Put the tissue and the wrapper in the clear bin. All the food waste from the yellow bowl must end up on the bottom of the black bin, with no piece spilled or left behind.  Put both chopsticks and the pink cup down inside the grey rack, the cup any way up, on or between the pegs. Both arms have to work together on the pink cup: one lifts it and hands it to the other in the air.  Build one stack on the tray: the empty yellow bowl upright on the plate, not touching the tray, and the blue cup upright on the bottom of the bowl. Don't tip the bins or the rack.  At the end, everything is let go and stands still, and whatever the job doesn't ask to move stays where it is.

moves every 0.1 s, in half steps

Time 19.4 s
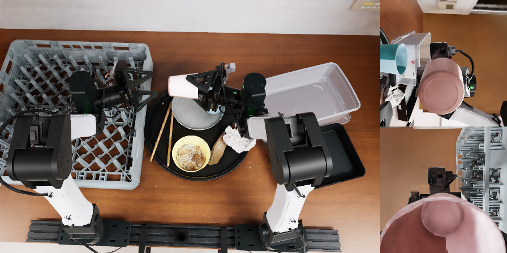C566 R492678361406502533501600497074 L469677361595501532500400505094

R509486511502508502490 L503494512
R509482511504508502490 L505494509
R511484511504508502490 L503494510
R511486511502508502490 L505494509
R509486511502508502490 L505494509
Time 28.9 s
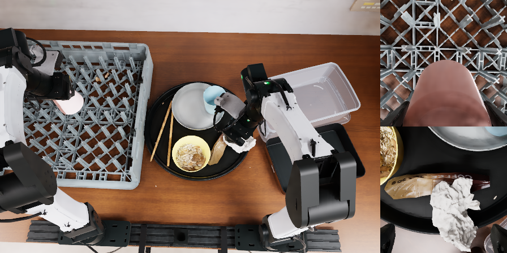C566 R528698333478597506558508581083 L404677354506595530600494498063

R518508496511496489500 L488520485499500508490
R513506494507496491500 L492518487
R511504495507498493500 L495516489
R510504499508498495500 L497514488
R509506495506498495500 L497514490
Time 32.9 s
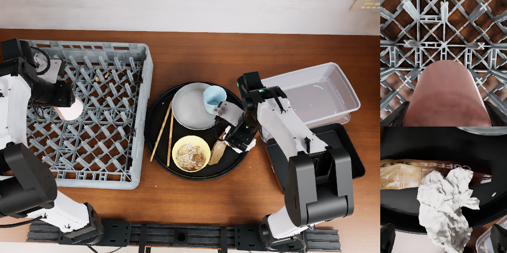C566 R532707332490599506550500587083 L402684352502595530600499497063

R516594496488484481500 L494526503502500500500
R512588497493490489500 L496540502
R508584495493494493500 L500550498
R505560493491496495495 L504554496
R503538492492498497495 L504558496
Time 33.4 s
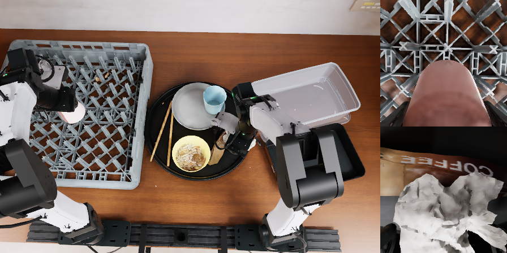C566 R533720332495600503545499589081 L401692353501595532600500498063

R502522496496498498490 L504558496
R500518498496500498490 L502560496
R502518498496500498490 L502558496496502496500
R500516498496500498490 L504556496494502497500
R500516498496500498490 L504544496492500497500
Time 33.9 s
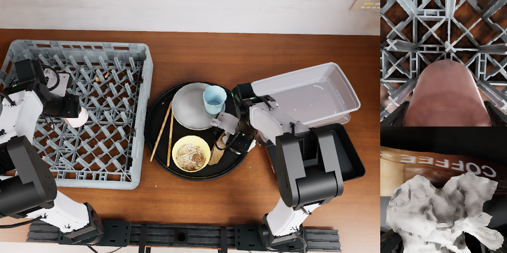C566 R533720332495600503545500589064 L401700353500594534600500497063

R500516498496500498490 L506536495491500495500
R500516498496500498490 L504528498492500497514
R500516498496500498490 L504526500494500497514
R500516498496500498490 L504524500494500497509
R500514498496500498490 L506526497491500495500
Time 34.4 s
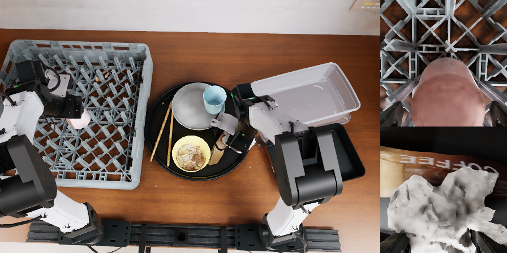C566 R533721332496600502545500589052 L401701353500594535600501497076

R500512498498500500490 L506526495491500495500
R500510500498500500490 L506526497491500495500
R502510500498500500490 L506526497491500495500
R502510500498500500490 L506526497491500495500
R502510500498500500490 L506526495491500495500
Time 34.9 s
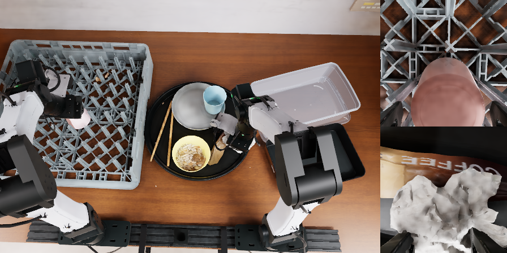C566 R533721332496600502545500590047 L401701353500594535600501497076

R502510500498500500495 L506526497491500495500
R502510500498500498495 L506520497494500497500
R502510500498500498495 L504510498
R502510500498500498505 L504504498
R500502498 L504488498
R498494496 L504474500
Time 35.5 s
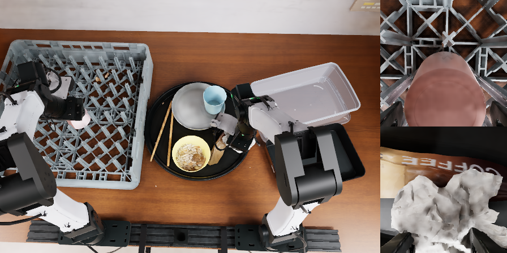C566 R533721332496600502544500590046 L401703351502595530600499497076

R493470495 L503446508
R489448495 L500424516
R486422502504502502500 L520424516504502502495
R487398510510506503500 L540430514502504504495
R486394520515508504500 L547440509503504506490
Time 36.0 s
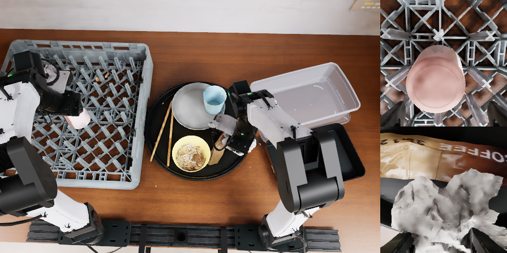C566 R532713327498600495543505590046 L404694350503597526600498496070

R496394533519516508500 L561456507501504506490
R508396537517526508500 L567470503499504506490
R514400537517530508500 L567478503497502506490
R525408543519538510500 L570482500497502506490
R533416545517542512500 L576482499495502509490
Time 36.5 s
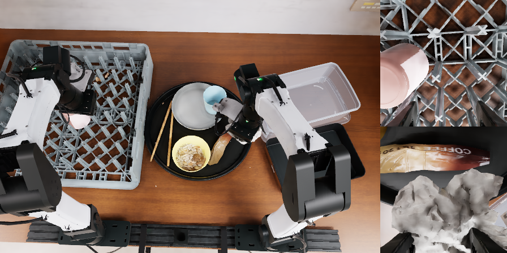C566 R534698332497600501555501583046 L419693349502598520599501489050

R531430541515538512500 L566482501497500506490
R531434543515538512500 L569482502497500506490
R531436541516540514500 L570488500495500509490
R531442539515538512500 L567490503495500507490
R533448541513540513500 L569498502493500507490
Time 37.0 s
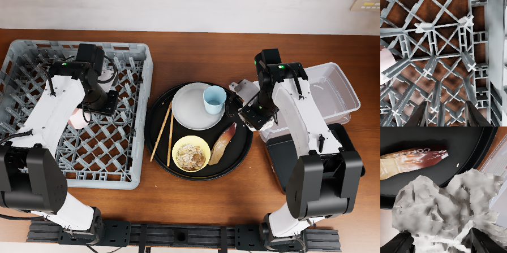C566 R541690338494599508573499569046 L434691347499599516598504483031

R537450542512540513500 L572504500491498507491
R535456540512538513500 L568506500491500507495
R539468542510538513500 L570504500493500507500
R541472544510540513500 L574504500491500507500
R539474542510538513500 L568502500493500507500
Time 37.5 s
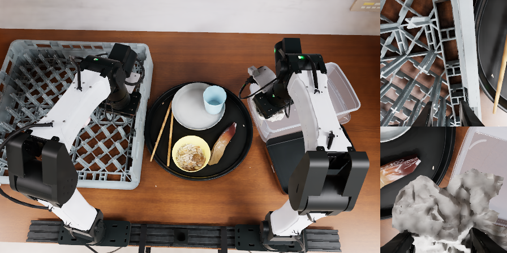C566 R550685345492599514586500550046 L449692345496599509597506478024

R541474546510538513500 L575504502493500507500
R546474551512540513500 L576506499491500507500
R544478547512538513500 L570506500493500507500
R546480549512540513500 L570522498493500507500
R550478553513542513500 L568532498493500507500
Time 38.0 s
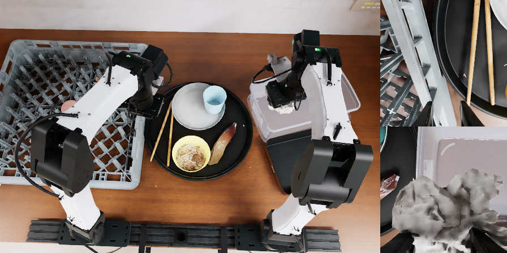C566 R558684352492598519595502530046 L463694344493600504596508474024

R544478549513536511500 L558532497493500507500
R543490545511536511500 L538540498495498507500
R539498544511532511500 L520540502496496504500
R539502542511532511500 L514542502
R532498533509526509500 L510544497496498504500
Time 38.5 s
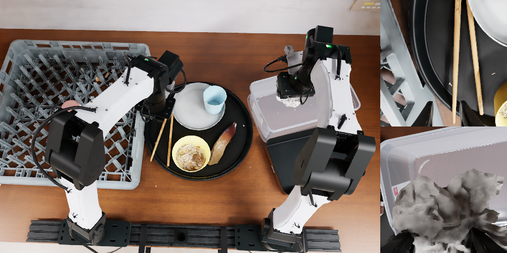C566 R566686359493597524599504511046 L469700344492600502596508473024

R521500524509518507500 L507544491495500507500
R512502519509512507500 L505538491495500507500
R510506513507508505500 L505534491494500505500
R506514503501508506500 L503532492494500505500
R508518499501506506500 L503532492496500504500
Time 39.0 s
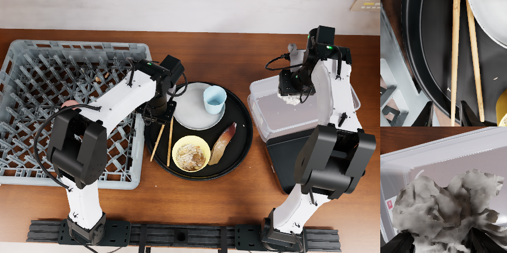C566 R567688362494596528600505506046 L469704344492600502596508473024

R508520501501506506500 L503532494496500504500
R508522499499506506500 L503532492495500507500
R508514499501506506500 L503526492495500507500
R506510499501506506500 L501524494494500505500
R506504499501506506500 L503520494496500504500
